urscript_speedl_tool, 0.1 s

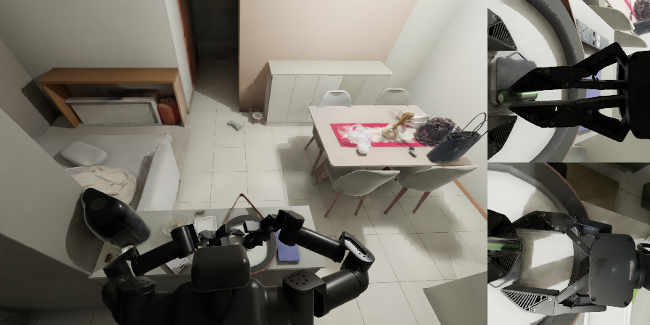R 40 1100 385, -49 86 -12, -23 0 97, 14. L 30 1124 401, 83 55 11, 13 1 -99, 79. Camera 1149, 2 76 65, 100 -2 0

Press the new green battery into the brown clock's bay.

speedl(in_tool([0.000, 0.000, 0.000, 0.00, 0.00, 0.00]), a=5) # right
rq_move(212) # right
speedl(in_tool([0.000, 0.000, 0.000, 0.00, 0.00, 0.00]), a=5) # left
rq_move(62) # left
